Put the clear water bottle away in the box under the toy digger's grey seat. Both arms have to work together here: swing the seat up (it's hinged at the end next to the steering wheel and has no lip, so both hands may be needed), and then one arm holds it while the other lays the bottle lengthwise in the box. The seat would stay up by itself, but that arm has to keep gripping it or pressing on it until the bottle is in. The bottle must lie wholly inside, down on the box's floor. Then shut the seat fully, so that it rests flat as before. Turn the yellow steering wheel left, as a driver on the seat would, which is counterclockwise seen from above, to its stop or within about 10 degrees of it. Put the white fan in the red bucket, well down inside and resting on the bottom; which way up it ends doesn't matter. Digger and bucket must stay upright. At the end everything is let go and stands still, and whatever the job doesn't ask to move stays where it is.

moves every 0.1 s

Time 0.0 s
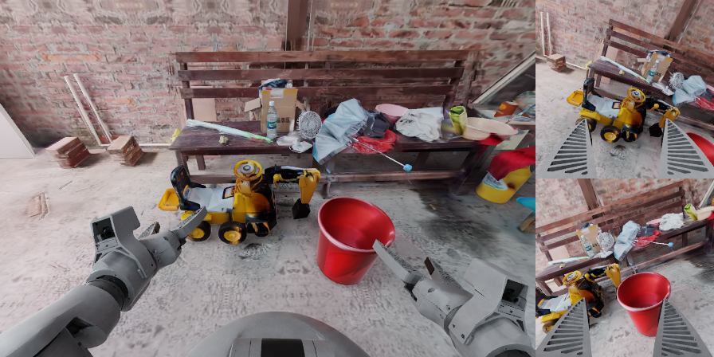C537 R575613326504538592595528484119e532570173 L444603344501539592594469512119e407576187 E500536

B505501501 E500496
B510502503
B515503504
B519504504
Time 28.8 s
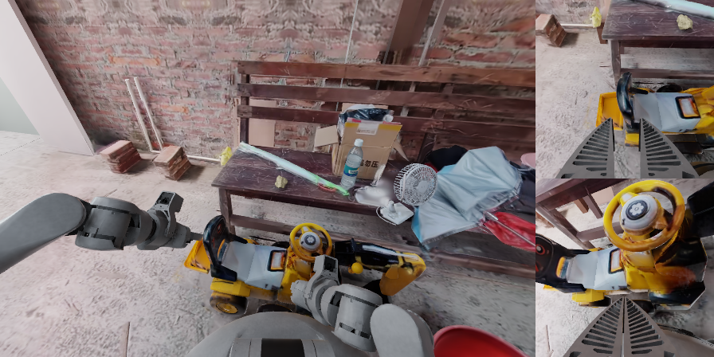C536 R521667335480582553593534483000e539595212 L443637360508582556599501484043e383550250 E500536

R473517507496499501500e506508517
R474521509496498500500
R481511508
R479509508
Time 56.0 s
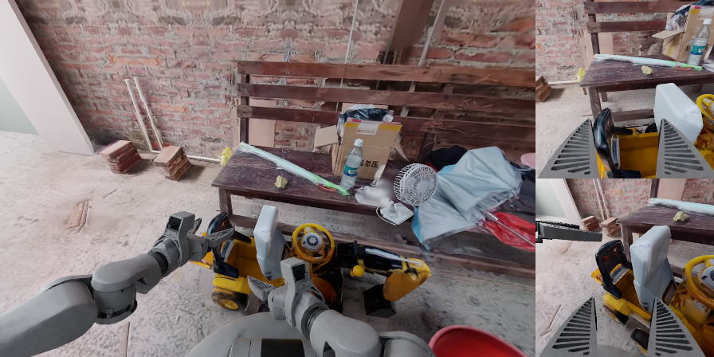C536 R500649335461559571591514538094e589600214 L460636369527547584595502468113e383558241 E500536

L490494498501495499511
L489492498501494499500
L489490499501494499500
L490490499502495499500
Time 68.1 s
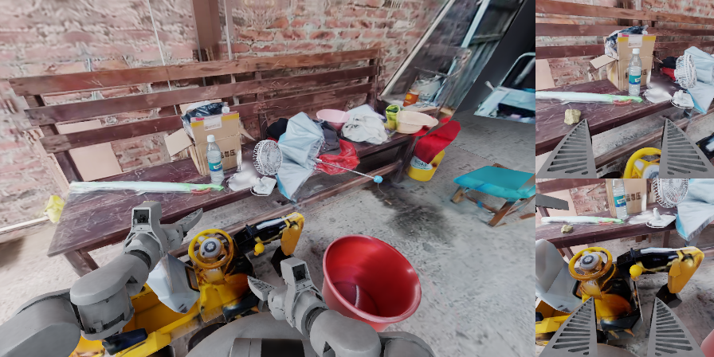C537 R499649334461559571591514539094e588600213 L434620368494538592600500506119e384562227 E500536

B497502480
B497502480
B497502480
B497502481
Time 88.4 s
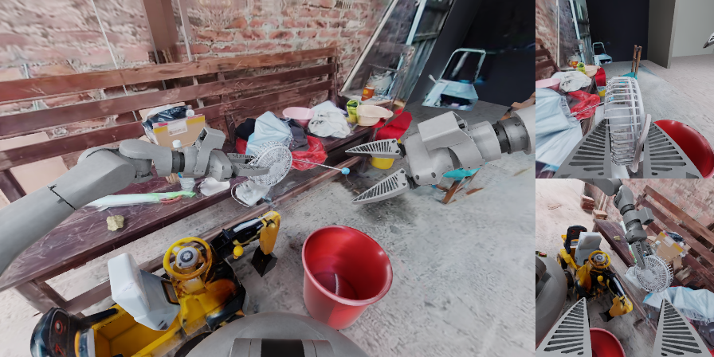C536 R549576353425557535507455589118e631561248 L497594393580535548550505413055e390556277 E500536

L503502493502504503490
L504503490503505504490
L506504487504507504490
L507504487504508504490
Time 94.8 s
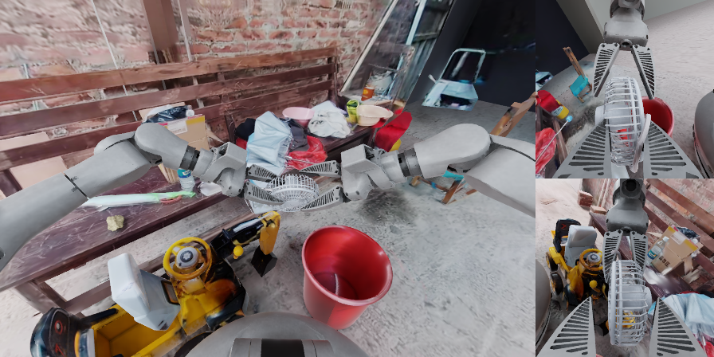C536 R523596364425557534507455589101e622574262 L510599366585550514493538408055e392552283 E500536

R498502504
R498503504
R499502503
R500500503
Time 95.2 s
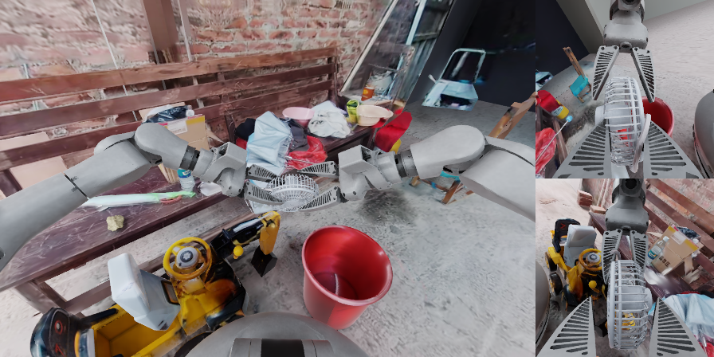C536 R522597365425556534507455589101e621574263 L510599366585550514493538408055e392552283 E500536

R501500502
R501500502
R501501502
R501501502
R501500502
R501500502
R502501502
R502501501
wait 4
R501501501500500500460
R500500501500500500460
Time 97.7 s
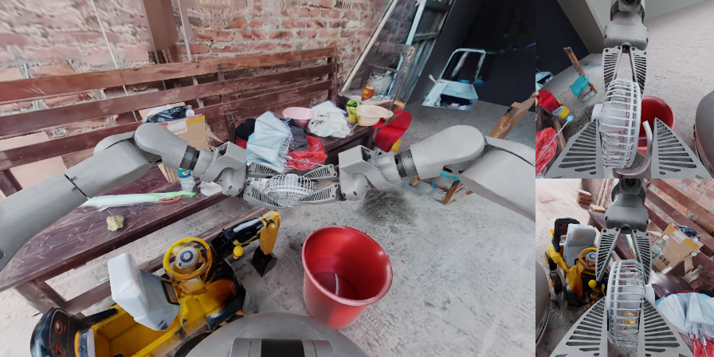C536 R523597365425557535507455589052e621575263 L510599366585550515494538408091e392552283 E500536

R500499501500500500460 L500500498500501500533
R499499500500500500460 L500500498500501500524
R499499500500500500460 L500500499500500500511
R499498500
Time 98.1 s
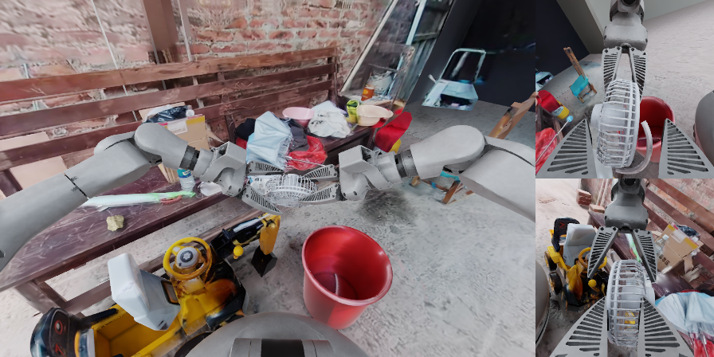C536 R523597366425557535507455589052e621575263 L510599366585550515493538408119e391552283 E500536

R499498500
R499498500
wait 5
L485485497
L471472495
L463470494
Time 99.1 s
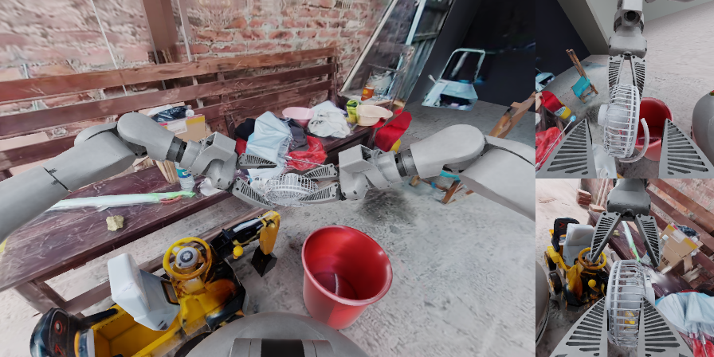C536 R523597366425557535507455589052e621575263 L503591365586550515494538408119e388547279 E500536

L463470493
L463470493
L462470493
L461469494
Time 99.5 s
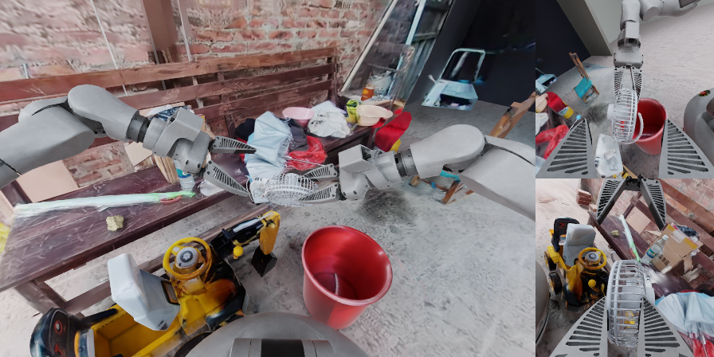C536 R523597366425557535507455589052e621575263 L488577362586550514493538408119e384539273 E500536

L461469495
L476483498
L492495500
hold
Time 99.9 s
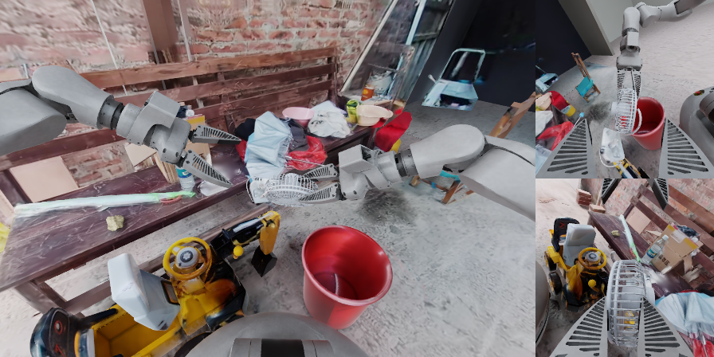C536 R523597366425557535507455589052e621575263 L480572362585550515494538408119e383534270 E500536

hold
hold
R506503501497506502490
R513507503494513504490
R519514503492517504490
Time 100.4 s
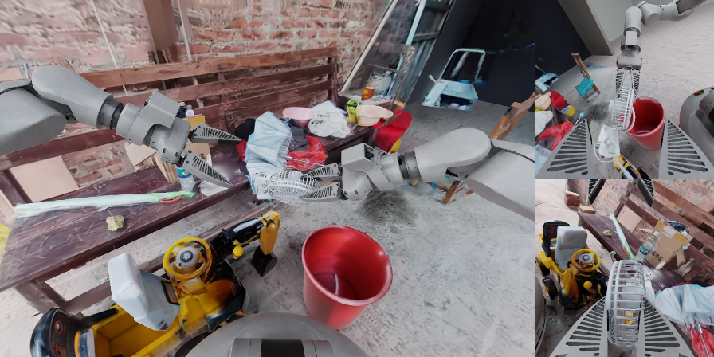C536 R526597367427555541520459589052e622575260 L480572361585550515494538408119e383534269 E500536

R519518500491516504490
R519518500490516504490
R518517501491516505490
R518516501491516505490
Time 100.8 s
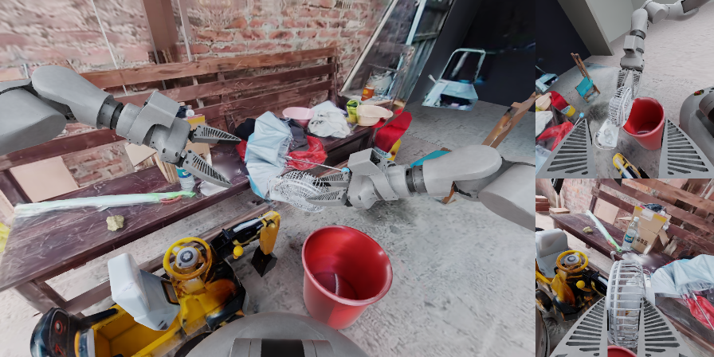C536 R533601369434555551542471586052e621578253 L480572361585550515493538408119e383534269 E500536

R517516500491516505490
R517514501491517505490
R517514500491516505490
R518514501491516505490
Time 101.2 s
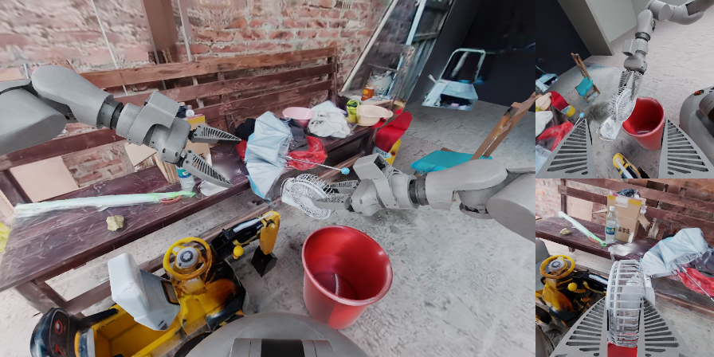C536 R539606370443557559563485576052e617584250 L480572361585550515493538408119e383534269 E500536

R518513502492516505490
R517512501492516505490
R517512501492516505490
R517510502492516505490
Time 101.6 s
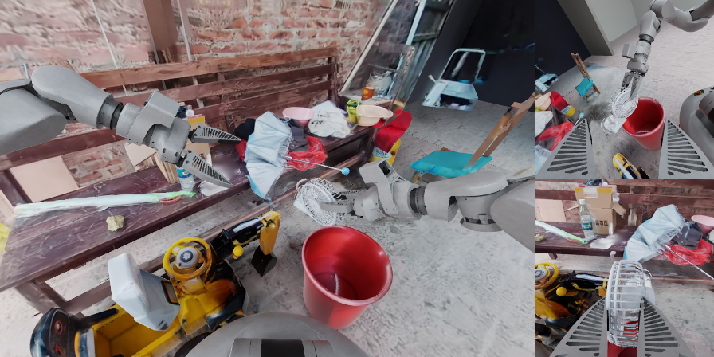C536 R547611370453561564580498560052e608592250 L480572361585550515493538408119e383534269 E500536

R517507504492516505490
R516507504493516506490e491504508
R519508506493517505490
R523510506493517504490
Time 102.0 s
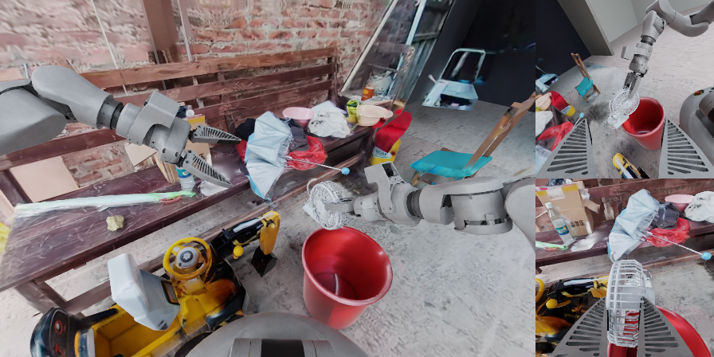C536 R552615371463564567591510540052e602595253 L480572361585550515493538408119e383534269 E500536

R523508506493517504490e494502507
R522509506492517505490e496501505
R520509506492516505490
R519510505493516505490
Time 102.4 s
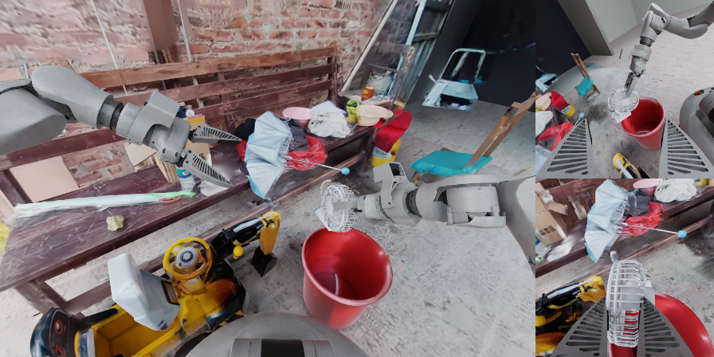C536 R560618373474570567597520516052e602595255 L480572361585550515493538408119e383534269 E500536

R518510505493517505490e514492497
R517511504492516505490e541473492
R524512503492517503490
R529511503493516502490
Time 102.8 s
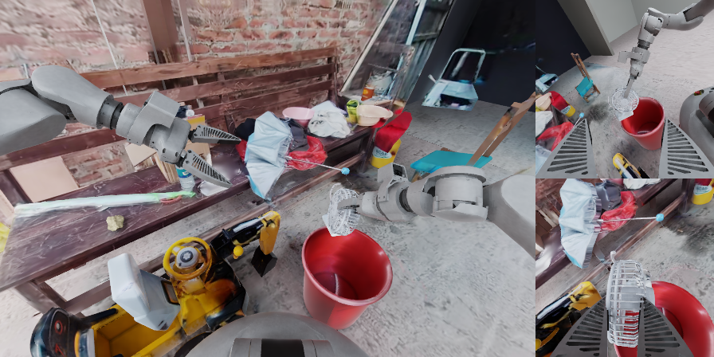C536 R565623374483575564595529491052e613586253 L480572361585550515493538408119e383534269 E500536

R524506504495513502490
R518504505496511501490e529464505
R513500504498506500490e522470504
R513494506500505500490
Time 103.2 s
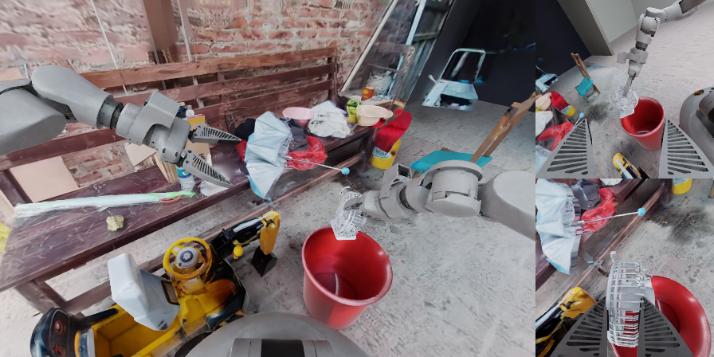C536 R570625375489578561592531478052e623575254 L480572361585550515493538408119e383534269 E500536

R509500503498505501490
R506503501497505501490e508485505
R509500504499505500490e510482505
R510495506500505500490
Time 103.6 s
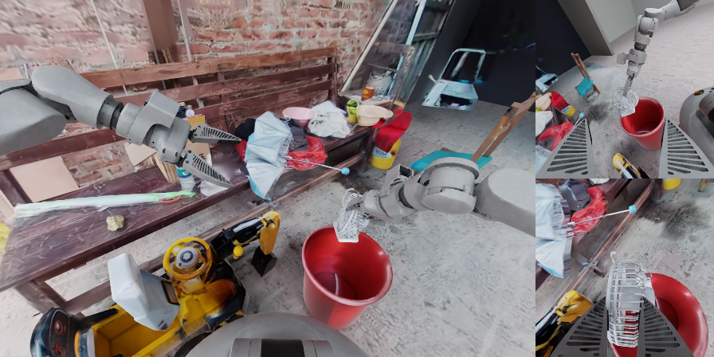C536 R572626375491580559590532470052e625571255 L480571361585550515493538408119e383534269 E500536

R507498504499504501490
R506500503499504501490
R506500502e504491503
R505497502
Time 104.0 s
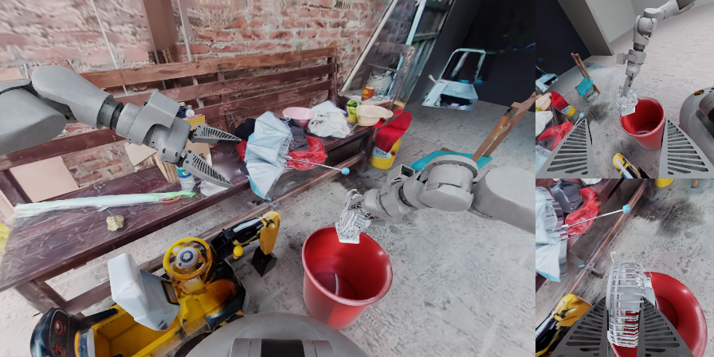C536 R573627376493581558588532466052e627569256 L480571361585550515493538408119e382534269 E500536

R502497502
hold
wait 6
R501505500499500499490 L496503504500497499500
R500511499 L492507507500494498500
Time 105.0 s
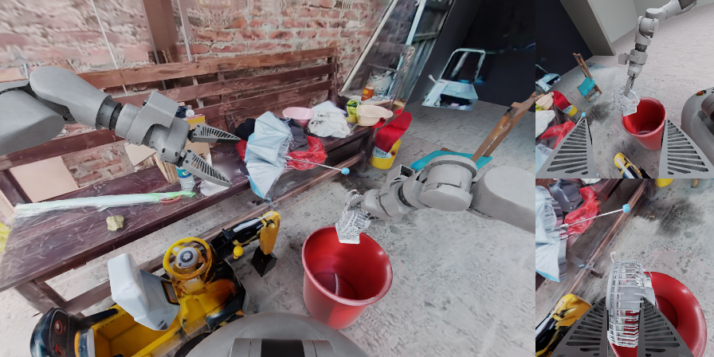C536 R573628376493581558588532466052e627568257 L480572363585549517496539408119e382533268 E500536

R500513500498500500490 L490511507499493498500
R500514500 L489512506499493499500
R500514500498500500490e500499503 L489511507500493498500
R500510500e502495503 L493509504500495499500e499505492
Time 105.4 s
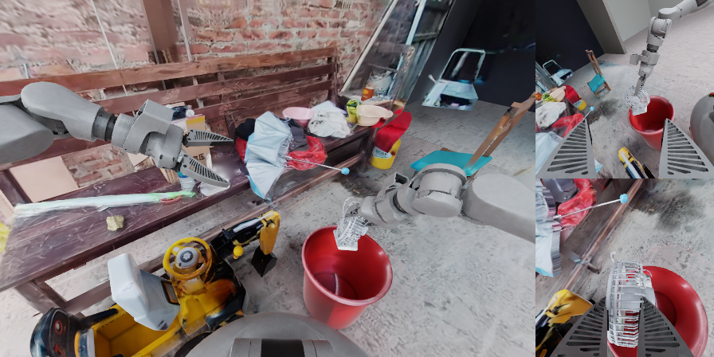C536 R573635375493583555589531465052e626570257 L476573366585546526506540408119e381531264 E500536

R502505503 L493511504499495499500e499508492
R502509502499500499490 L492519504497494498500
R501515499 L490516506498493498500
R500513500498500500490 L489512507499492498500
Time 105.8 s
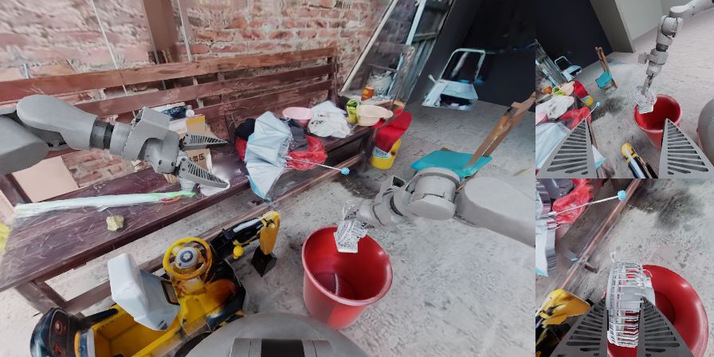C536 R573639375493584554589530464052e625570258 L473577369584544533516538409119e381531260 E500536

R499514499 L489513506499492498500e499506489
R499510500e501497503 L492513503499495499500e499516492
R500511499499500499490e501497503 L494525500496495498500
R503508503 L491516506498493498500
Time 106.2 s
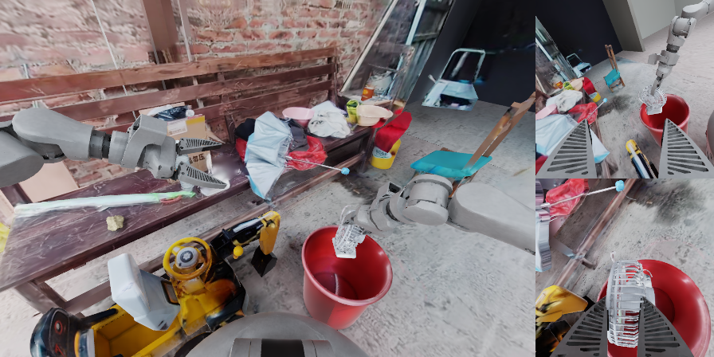C536 R573644374493585552589529464052e625571259 L470579371582542540524538411119e380534257 E500536

R502511503499501499490 L489514507498493498500
R500514500 L490516505498493498500e498525489
R500514500 L489513507499492498500e498534486
R500511500499499500490e501498502 L494516501497495497500
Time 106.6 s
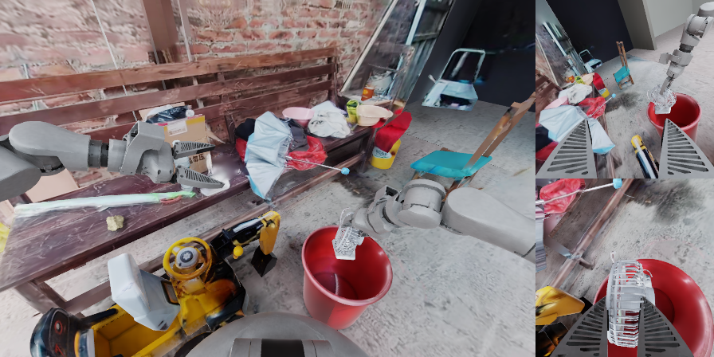C536 R572649374494586551589528464052e623573259 L466583374579540547533536413119e380540252 E500536

R500513498e501498502 L494514503498495498500
R502508503 L490511508500493498500e501524490
R502512502 L489514507499492498500e502529488
R500516500 L491513506498492497500
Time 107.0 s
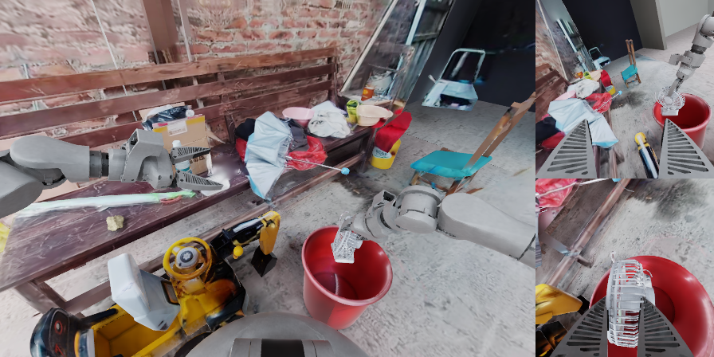C536 R573653375494586551589528464052e623573260 L463586377575537554542535416119e380548249 E500536

R500518498498501500490 L490513507499493497500
R500513497 L492510504499495498500
R500512498e500499501 L491509506500494499500
R501514499e501499500 L490511507500493499500e503515492
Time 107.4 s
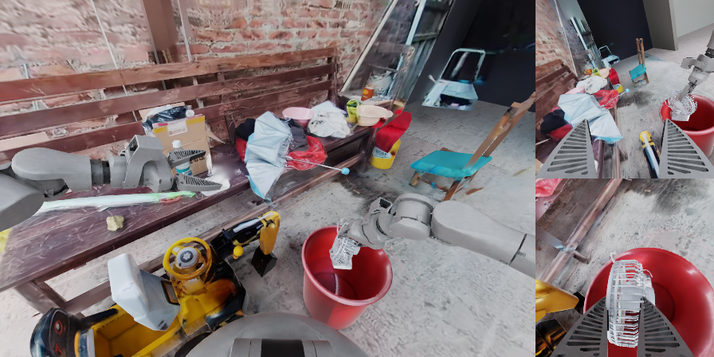C536 R572660373493587548589527463052e622575260 L460589380572535560550534420119e380551246 E500536

R504511504 L490513507499493498500e503516492
R503512504 L489511508499492497500
R500515500 L488511508499492498500
R500511499 L492510504499495499500
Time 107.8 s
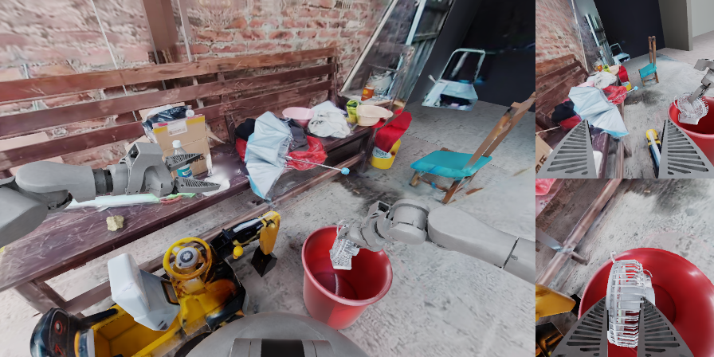C536 R572664375494587550589528463052e621576260 L457592383567533566558531425119e381556243 E500536

R500513498 L492510505499495499500
R501516498 L489510507500493498500
R500518497 L489512507500492498500
R500518497 L489512507499492498500
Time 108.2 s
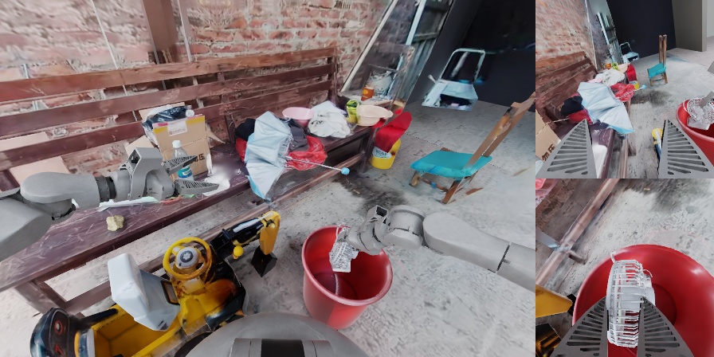C536 R573669375494587550589528463052e620578260 L453595386562531572566529431119e382559241 E500536

R500518497 L489512507499492498500
R500513497e500500500 L492509505499495499500
R500513497e500500500 L492510504499495499500
R502510503 L489510507500493498500
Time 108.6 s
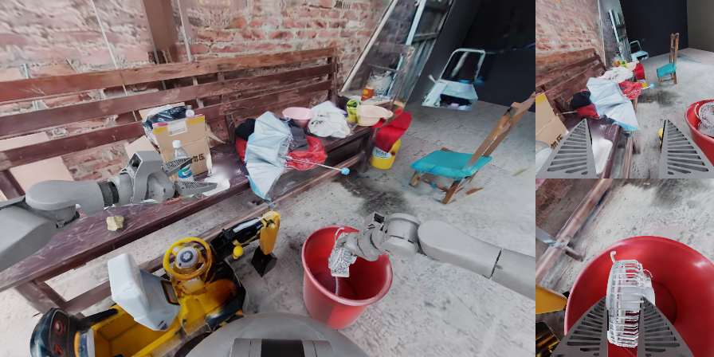C536 R572675374494587549589527463052e619579260 L450597388556530577572527437119e383562240 E500536

R502513503 L489513507499493498500
R500515500 L489513507499493498500
R500516499 L489511507500492498500
R500512498 L492508504500494499500
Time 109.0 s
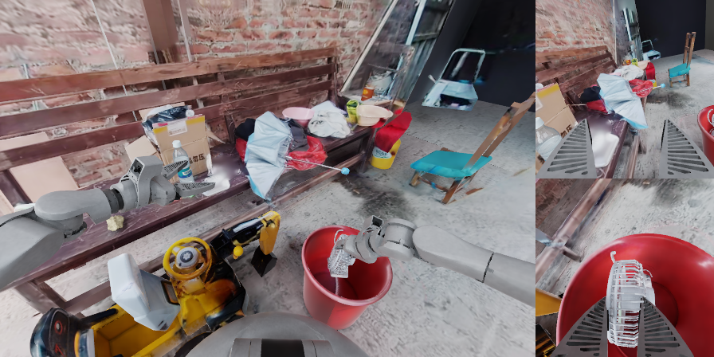C536 R573679375494587550589528463052e617581261 L446601391550528582579525444119e385566239 E500536

R500513497 L493510504499495499500
R500516498 L490511506499493498500
R500519497 L488511508499492498500
R500518497 L489511507499493498500
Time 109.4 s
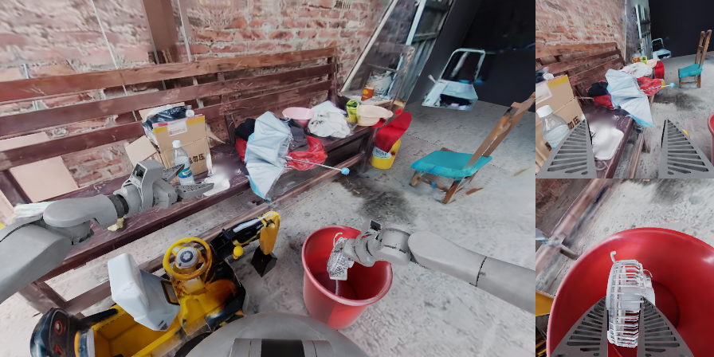C536 R573685375494587550589528463052e615583261 L443604394543528586584521451119e386569238 E500536

R500518497 L489510508500493498500
R500513497 L491507506500495499500
R500513496 L490507506500494499500
R500516497 L488510507499493499500
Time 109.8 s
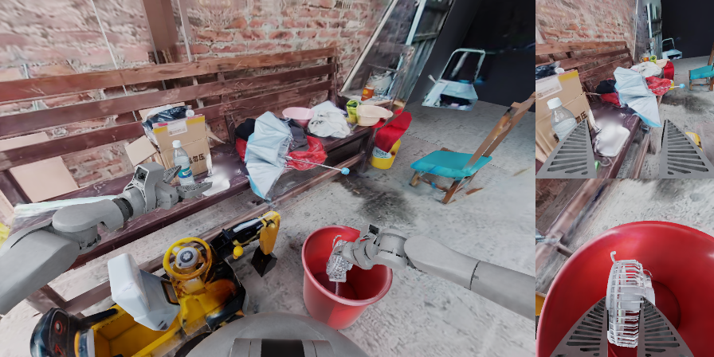C536 R573689375494587550589528463052e613585261 L440607396536526589589519458119e388572238 E500536

R500519496 L489511507499492498500
R499518497 L488509508500492498500
R500518496 L489510507500493498500
R500513496 L491508505500495499500
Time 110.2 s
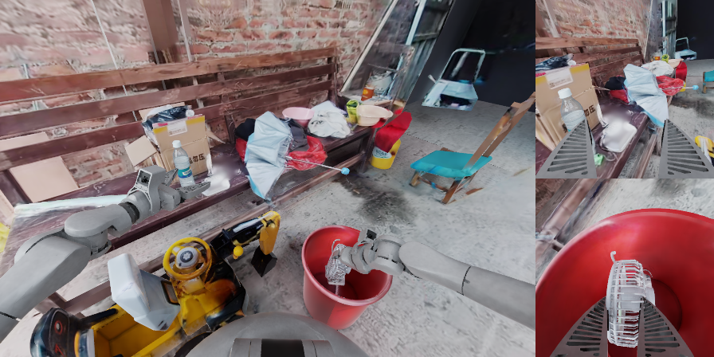C536 R573695375494587550589528463052e611587262 L437610399529525592593516467119e391576238 E500536

R500513496 L490508506499494499500
R500516497 L488509507499493498500
R500518497 L489510507500493498500
R499517497 L488511508500492498500
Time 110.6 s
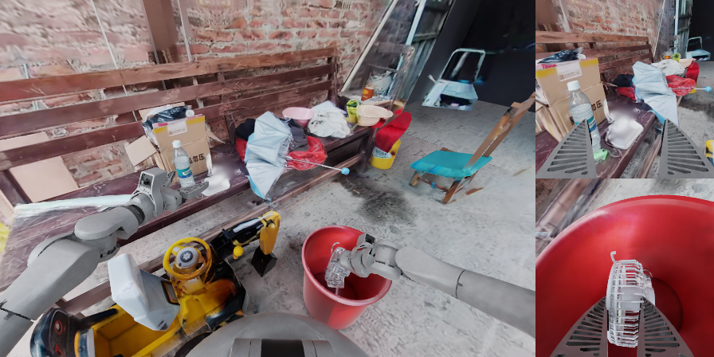C536 R573701375494587549589528463052e608589262 L433613402521525594596513475119e393580239 E500536

R499517498 L487509508500492498500
R499512498 L491507505499495499500
R500510498 L491508505499495499500
R500511499 L488510507499493498500
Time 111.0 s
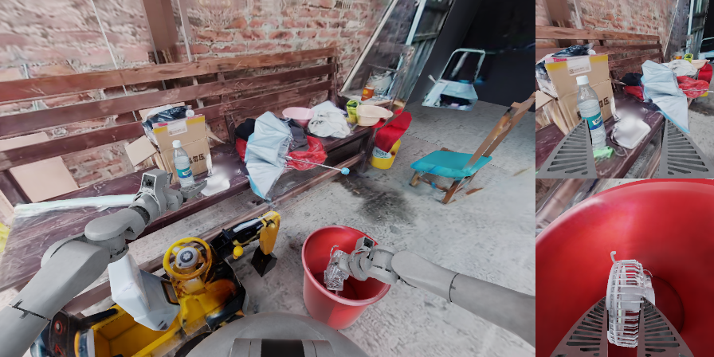C536 R573705375494587549589528463052e606590262 L430616405514525596598511483119e396583241 E500536

R500513499 L487511508499492498500
R500513499 L488511508500492498500
R500512500e489508498 L488511507500492498500
R499508501e492506498 L491507505500495499500
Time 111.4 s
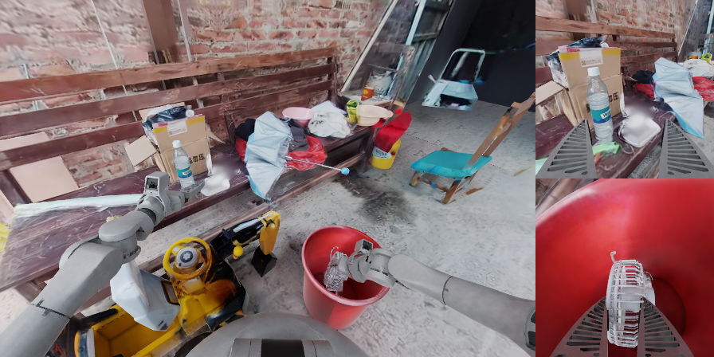C536 R573709376494586550589527463052e603592263 L426619408505525597599507493119e400587243 E500536

R497510495 L492506505500495499500
R499511495 L489508507500493499500
R500511497 L488509507500492498500
R500510498 L488509508500492498500
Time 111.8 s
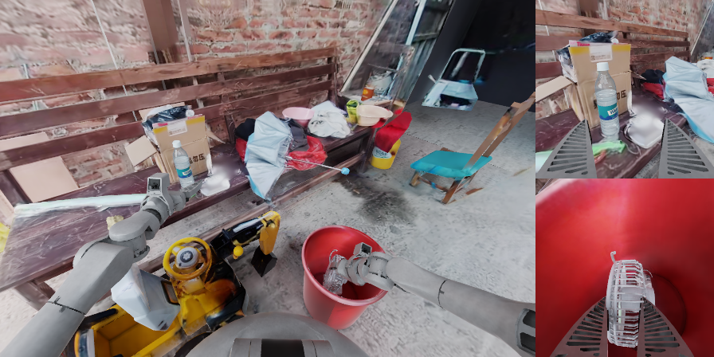C536 R573713374494587549589527463052e601594263 L422622411497525597600505502119e403590245 E500536

R499509499 L489509508499492498500
R500506500 L492506505500495498500
R499502500 L493507505500496499500
R500500501 L491509507499494499500
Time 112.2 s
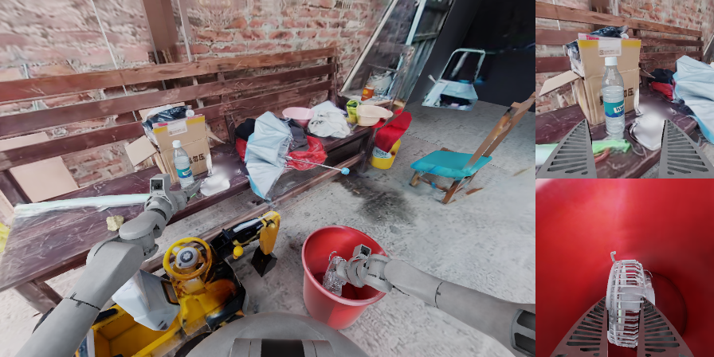C536 R573715374494587549588528462052e599594263 L419625413490526596600502510119e407593248 E500536

L490508509500494498500
L490508510500494498500
L489508509500494499500
L492506507500495499500
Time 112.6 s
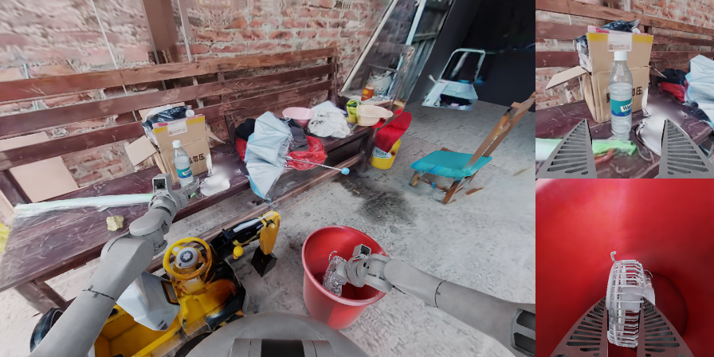C536 R573715374494587549589527463052e599594263 L416628417483526595598499517119e410595252 E500536

L494505508500497500500
L496504509
L496503509
L498503508
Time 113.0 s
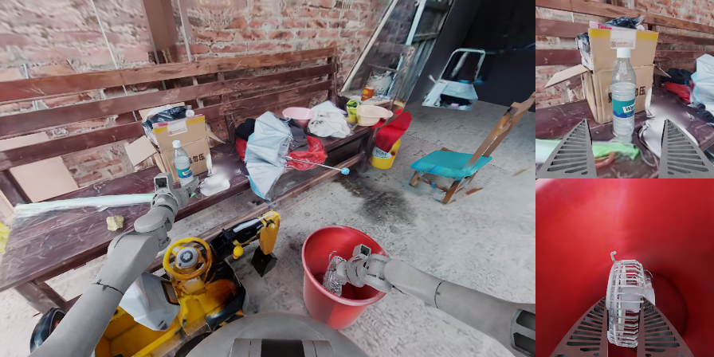C536 R573715374494587549589527463052e599594263 L415629420482526595598499519119e412595256 E500536

L498503507
L498502507
L498502506
L498502505499499500500
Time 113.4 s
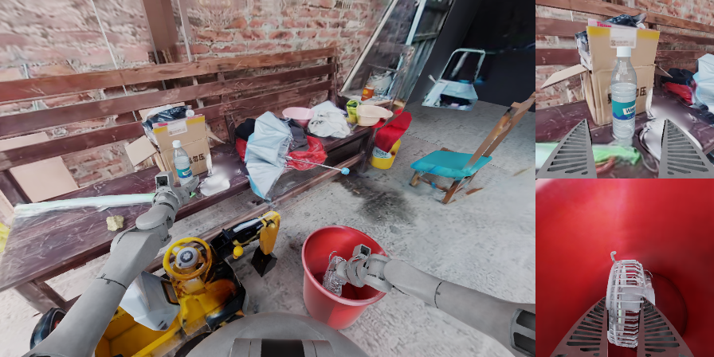C536 R573715374494587549589527463052e599594263 L414630423482526595598499519119e412595258 E500536

L498503505
L498504504
L498504503
L499503504
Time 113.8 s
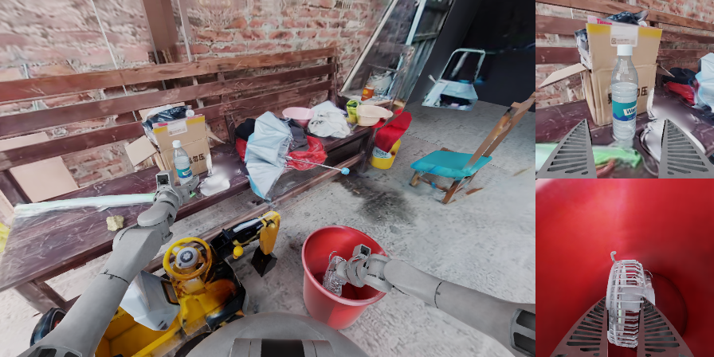C536 R573715374494587549589527463052e599594263 L413630425481527594598499520119e413594260 E500536

L499503504
L498502504
L498502504
L499502504
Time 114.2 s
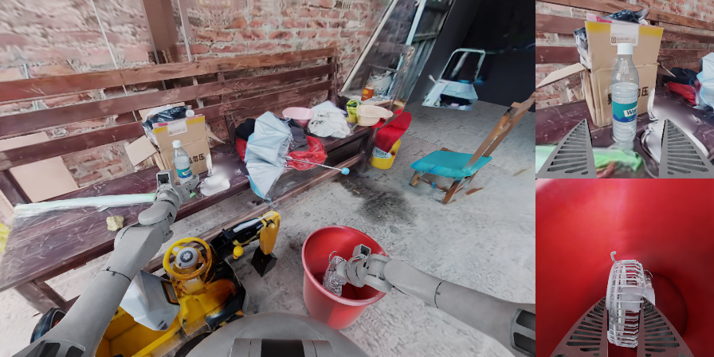C536 R573715374494587549589527463052e599594263 L413631427481527594598499520119e413594262 E500536

L499503504
L499503504
L499502503
L500501502
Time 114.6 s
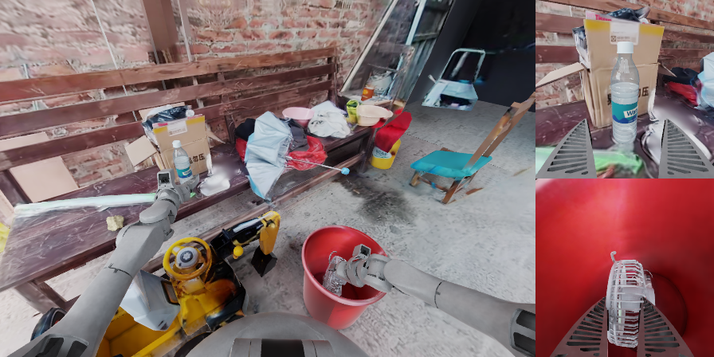C536 R573715374494587549589527463052e599594263 L413631428481527594598499520119e413594263 E500536

hold
hold
L499502499
L499502499
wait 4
R500502500
R500504500
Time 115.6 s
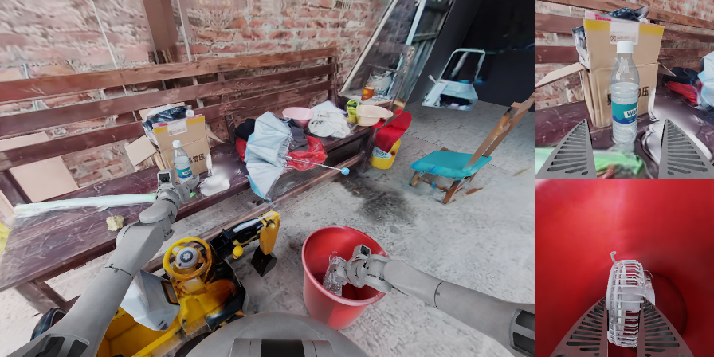C536 R573716374494587549589527462052e599595264 L413631428481527594598499520119e414594264 E500536

R499504500
R499504501
R499505501
R500500500
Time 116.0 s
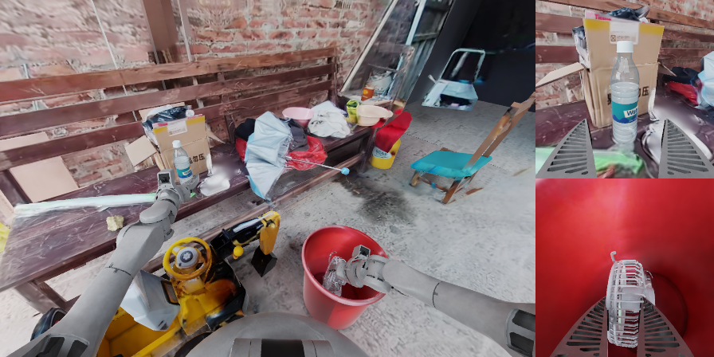C536 R573716374494587549589527463052e598595264 L413632428481527594598499520119e414594263 E500536

R500500500
hold
hold
hold
R499499500500500500540
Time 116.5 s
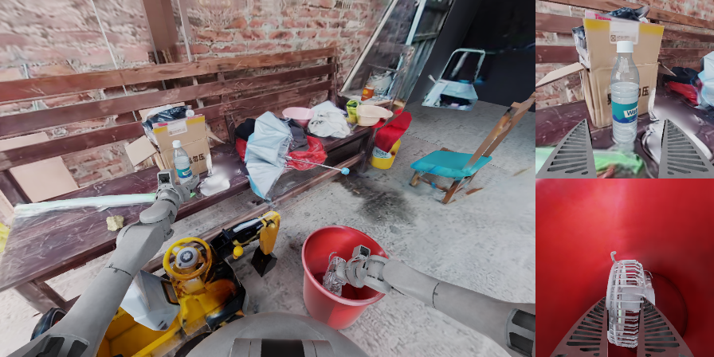C536 R573716374494587549589527463055e598595264 L413632428481527594598499520119e414594263 E500536

R500499500500500500540
R500500500500500500538
R501500500500500500513
R500500500500500500505
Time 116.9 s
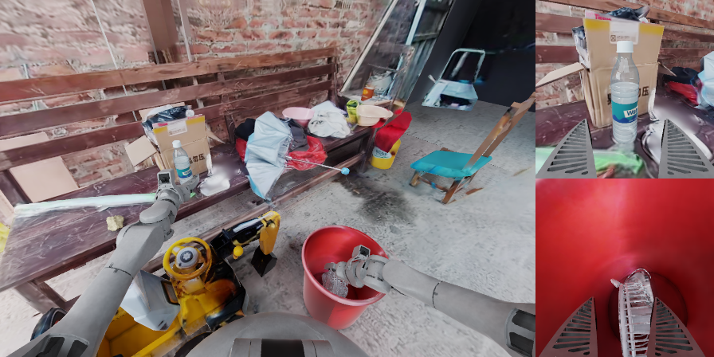C536 R573716374494587549589527463094e598595264 L413632428481527594598499520119e414594263 E500536

hold
hold
hold
hold
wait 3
